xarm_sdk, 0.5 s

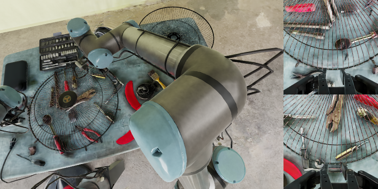R 576 127 93, -1 0 -100, 85 52 -1, 38. L 432 570 92, 0 -1 -100, -100 -9 0, 36. Camera 148 4 757, 33 -8 -94, -25 -97 0
right.set_servo_cartesian([576.4, 126.9, 93.4, -179.6, 0.0, 121.5])
right.set_gripper_position(366)
left.set_servo_cartesian([431.8, 570.1, 92.1, -180.0, -0.9, -84.9])
left.set_gripper_position(354)

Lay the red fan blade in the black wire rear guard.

right.set_servo_cartesian([565.7, 120.3, 116.6, -179.6, 0.0, 121.5])
right.set_gripper_position(759)
left.set_servo_cartesian([436.2, 582.8, 105.0, -180.1, -10.3, -85.8])
left.set_gripper_position(606)
